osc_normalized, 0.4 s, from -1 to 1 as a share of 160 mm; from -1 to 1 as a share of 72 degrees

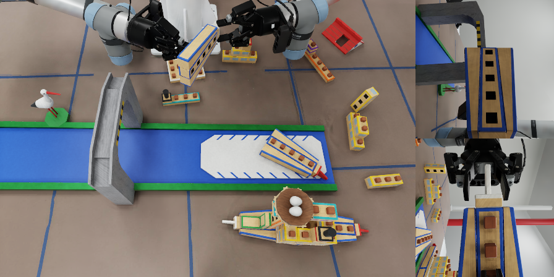R 324 5 242, 52 85 9, -8 -5 100, 14. L 260 96 240, 23 -97 -3, -6 -4 100, 51. Camera 845 -9 791, -42 7 -91, 8 100 5

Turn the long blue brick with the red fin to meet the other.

[-0.007, 0.003, -0.002, 0.001, 0.001, 0.003, 0.99, 0.389, 0.349, -0.171, 0.224, 0.147, 0.100, -0.17]
